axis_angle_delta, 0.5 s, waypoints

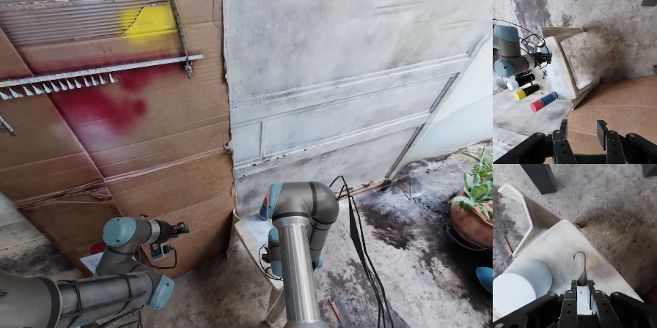R 452 -173 54, -4 -4 -100, 13 99 -4, 16. L 408 226 512, 42 -32 -85, -15 90 -41, 46. Camera -40 -14 1371, 68 -1 -73, -2 -100 0

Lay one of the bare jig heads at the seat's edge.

right position: -6.0 -0.3 -0.8; rotation: -0.07 -0.06 -1.00 49.3; gripper: 0.0
left position: 1.8 -10.0 -20.0; rotation: -0.95 0.19 0.25 15.2; gripper: 4.6
